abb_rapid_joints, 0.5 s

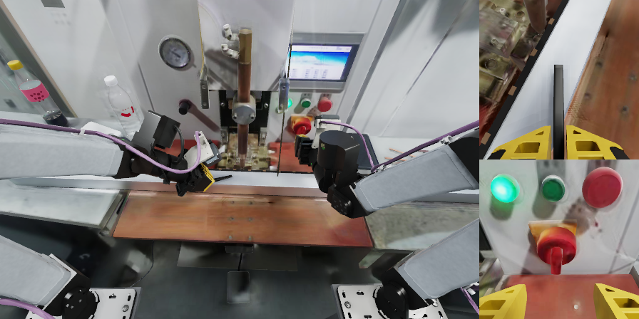R joints 27 90 22 53 29 7, 374 -209 131, 97 -5 -22, -5 -100 0, 44. L joints -29 87 42 -8 29 31, 274 70 82, 24 -67 -70, -94 -35 2, 6. Camera -84 -2 561, 67 -1 -75, -1 -100 0
T_ROB_R: MoveAbsJ [27.2,89.6,22.3,52.5,29.4,7.1], vmax, fine, tool0;
T_ROB_R: g_MoveTo 44.2;
T_ROB_L: MoveAbsJ [-29.0,87.5,42.2,-7.5,28.5,30.6], vmax, fine, tool0;
T_ROB_L: g_MoveTo 6.1;

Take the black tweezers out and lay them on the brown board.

T_ROB_R: g_MoveTo 43.8;
T_ROB_L: MoveAbsJ [-28.3,85.1,42.3,-8.9,29.3,30.9], vmax, fine, tool0;
T_ROB_L: g_MoveTo 0.0;
